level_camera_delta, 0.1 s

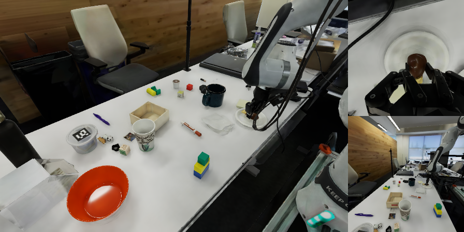R 374 541 679, -4 100 8, -86 0 -50, 41. Camera 572, -1 63 78, 100 1 0

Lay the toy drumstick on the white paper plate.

R501506499500501501461
